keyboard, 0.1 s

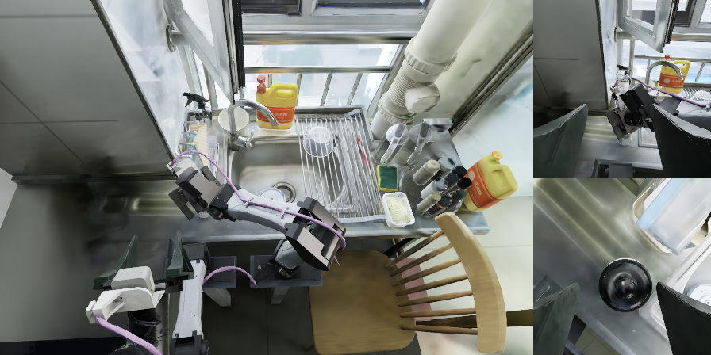R -203 847 387, -52 68 51, 70 0 71, 86. L -182 502 150, -12 -18 98, 99 0 12, 70. Camera 962, 2 88 48, 100 -2 0

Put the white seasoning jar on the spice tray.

R> a1 f2 w1
